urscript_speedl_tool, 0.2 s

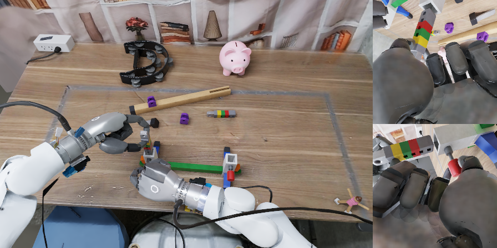R -113 690 275, -28 61 74, 86 50 -8, 19, tips -35 -151 232, -35 -178 232, -9 -140 134, 11 -142 126, 27 -153 114. L -111 597 329, 71 70 -4, 6 -1 100, 18, tips -37 155 225, -38 181 226, -13 148 138, 9 151 137, 24 157 119. Camera 786, 0 85 53, 100 0 0

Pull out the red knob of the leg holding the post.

speedl(in_tool([0.002, 0.000, 0.002, 0.00, 0.00, 0.00]), a=5) # right
rq_move(255) # right
set_thumb([0.000, 0.000, 0.000]) # right
set_index([0.000, 0.000, 0.000]) # right
set_middle([0.000, 0.000, 0.000]) # right
set_ring([0.000, 0.000, 0.000]) # right
set_little([0.000, 0.000, 0.000]) # right
speedl(in_tool([0.006, 0.000, 0.004, 0.00, 0.00, 0.00]), a=5) # left
rq_move(255) # left
set_thumb([0.000, 0.000, 0.000]) # left
set_index([0.000, 0.000, 0.000]) # left
set_middle([0.000, 0.000, 0.000]) # left
set_ring([0.000, 0.000, 0.000]) # left
set_little([0.000, 0.000, 0.000]) # left
